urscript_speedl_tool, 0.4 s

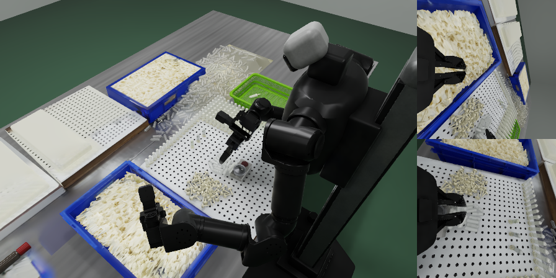R 67 1023 822, -39 92 -9, 47 29 83, 13. L -215 969 561, -23 64 73, 95 0 30, 3. Camera 1075, 0 73 69, 100 0 0

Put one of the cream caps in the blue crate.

speedl(in_tool([0.000, 0.000, 0.000, 0.00, 0.00, 0.00]), a=5) # right
rq_move(255) # right
speedl(in_tool([-0.016, -0.006, 0.014, 0.00, 0.00, 0.00]), a=5) # left
rq_move(255) # left
